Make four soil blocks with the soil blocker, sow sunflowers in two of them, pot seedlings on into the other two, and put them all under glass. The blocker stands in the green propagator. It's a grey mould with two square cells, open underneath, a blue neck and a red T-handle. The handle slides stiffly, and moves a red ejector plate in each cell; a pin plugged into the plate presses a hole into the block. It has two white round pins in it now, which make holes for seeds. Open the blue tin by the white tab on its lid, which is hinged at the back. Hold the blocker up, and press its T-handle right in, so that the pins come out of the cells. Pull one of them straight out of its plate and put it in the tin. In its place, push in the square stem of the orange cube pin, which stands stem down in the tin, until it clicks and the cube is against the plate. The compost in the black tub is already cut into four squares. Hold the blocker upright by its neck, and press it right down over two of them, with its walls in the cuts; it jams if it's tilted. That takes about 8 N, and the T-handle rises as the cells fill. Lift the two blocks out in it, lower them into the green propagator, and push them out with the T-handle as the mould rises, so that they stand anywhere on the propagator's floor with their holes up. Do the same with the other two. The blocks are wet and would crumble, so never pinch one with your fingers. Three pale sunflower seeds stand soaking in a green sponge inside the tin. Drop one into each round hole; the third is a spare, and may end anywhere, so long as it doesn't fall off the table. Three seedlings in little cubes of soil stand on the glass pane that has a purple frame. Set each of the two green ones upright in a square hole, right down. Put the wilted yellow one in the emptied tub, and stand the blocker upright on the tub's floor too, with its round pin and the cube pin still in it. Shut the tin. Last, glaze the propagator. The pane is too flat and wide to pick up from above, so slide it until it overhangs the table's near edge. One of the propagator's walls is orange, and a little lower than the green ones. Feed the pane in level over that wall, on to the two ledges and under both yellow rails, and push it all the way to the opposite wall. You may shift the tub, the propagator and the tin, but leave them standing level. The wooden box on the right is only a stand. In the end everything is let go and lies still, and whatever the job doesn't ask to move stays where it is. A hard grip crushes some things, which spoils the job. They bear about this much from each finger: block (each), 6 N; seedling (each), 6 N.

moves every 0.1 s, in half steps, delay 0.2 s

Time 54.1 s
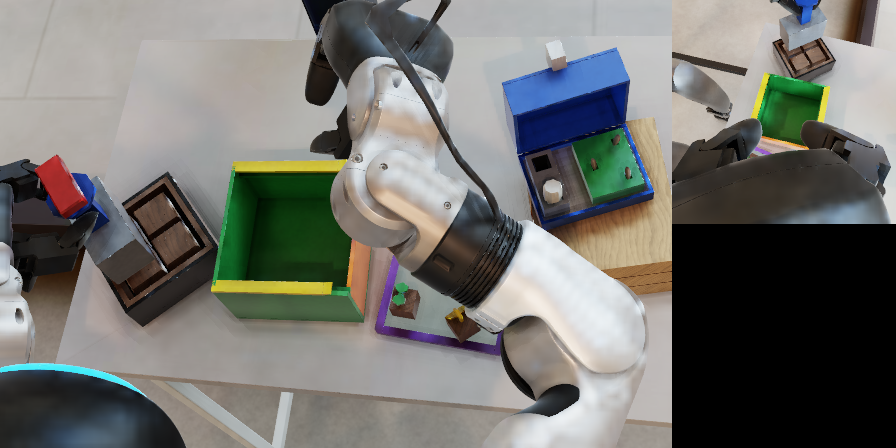C561 R463651346436576490487502599033e503639298 L400679347569558543447500585019e394667278

hold
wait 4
L502506500
L500514500
L500520500
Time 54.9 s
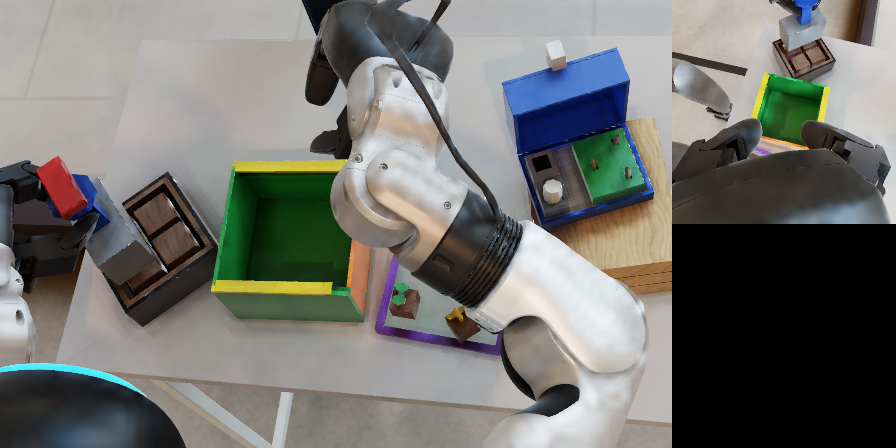C561 R463651346436576490487502599033e503639298 L400679347569558543447500585019e394668278

L498524500
L500526500
L500530498
L502534498
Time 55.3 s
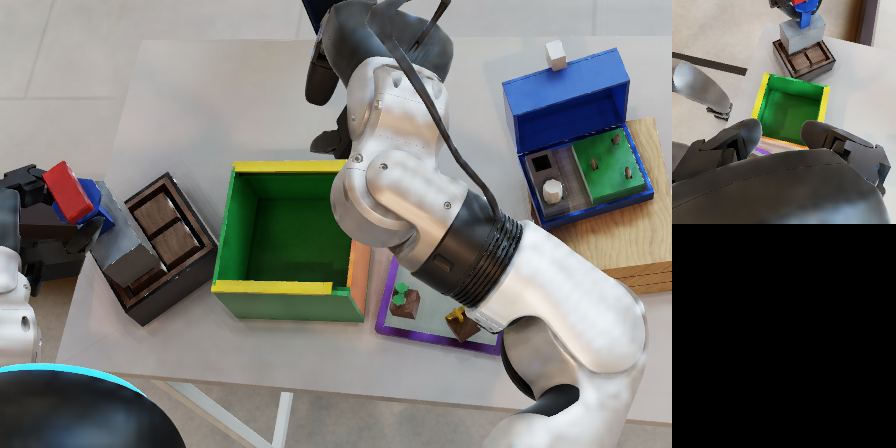C561 R463651346436576490487502599033e503639298 L401682347569558543448499585019e395669277

L500536498
L502538498
L501538496
L501540492494498499490
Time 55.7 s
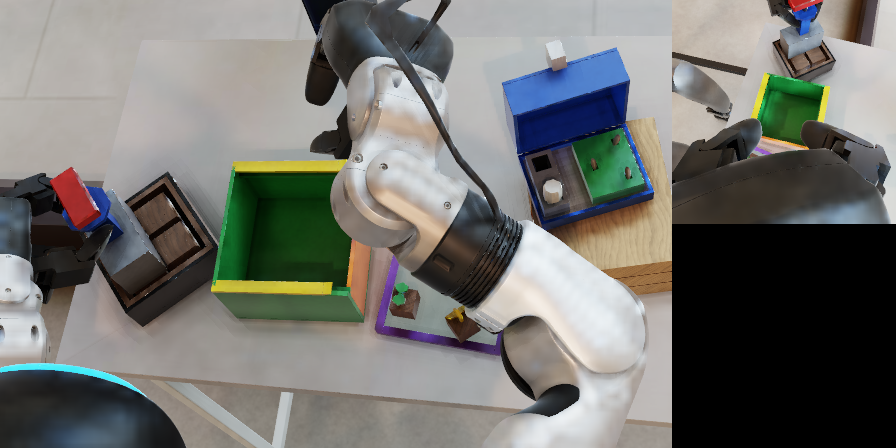C561 R463651346436576490487502599033e503639298 L401686347569557544448497585019e396670276

L499534490492498497490
L501530490492498497490
L501530492492498497490
L501532492492498497490
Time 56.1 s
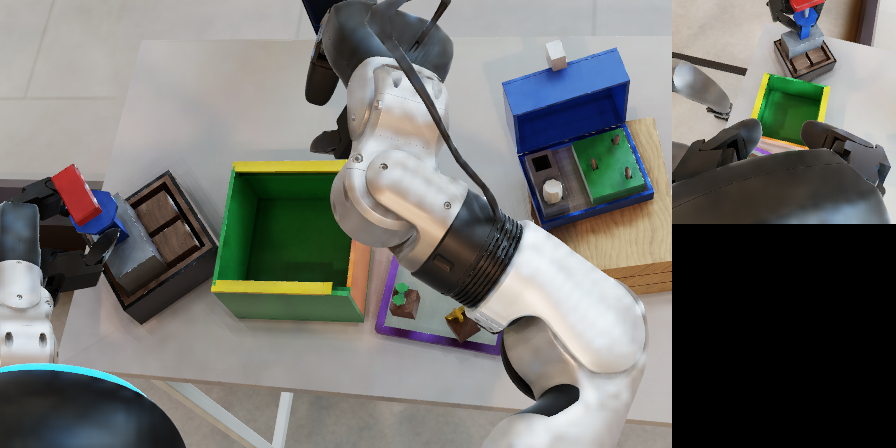C561 R463651346436576490487502599033e503639298 L401689348568557545448496585019e397671275

L501534490492500497490
L501530490494500497490
L501524490494498497490
L501520492492498497490
